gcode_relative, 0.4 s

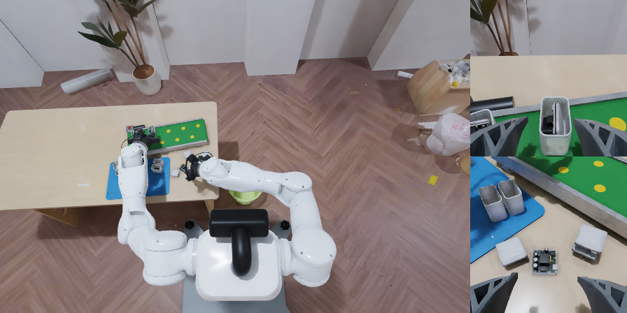R 443 220 101, 44 56 -70, 80 -60 1, 55. L 631 452 102, 86 1 -50, 2 -100 1, 43. Camera -83 3 1227, 46 1 -89, 0 -100 -1

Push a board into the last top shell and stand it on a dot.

T1 G91 G1 X7.5 Y13.5 Z-39.6 A-0.1 B0.1 C-0.1 S58.2
T2 G91 G1 X-86.6 Y39.6 Z9.6 A-0.3 B-0.4 C2.1 S44.6
